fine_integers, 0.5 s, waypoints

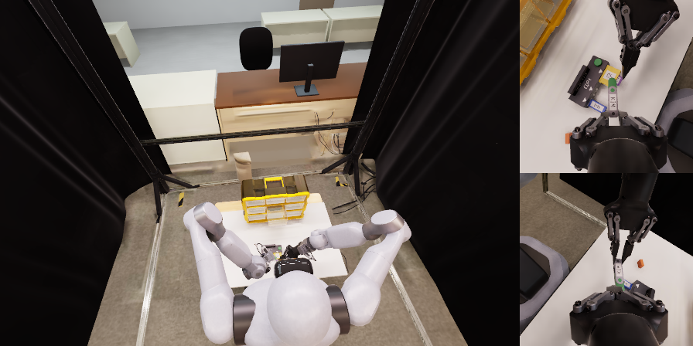R 312 -33 97, -3 70 -72, 85 40 35, 0. L 299 39 86, 29 -21 -93, -86 -48 -16, 18. Camera -80 74 1383, 63 -3 -78, -9 -100 -3
31217,-3285,9658,-12403,-22788,-9015,0,29910,3852,8589,26153,-15921,5707,1770

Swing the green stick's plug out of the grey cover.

30939,-3539,9770,-12092,-22423,-7415,0,29668,3721,8567,26126,-15929,5737,300
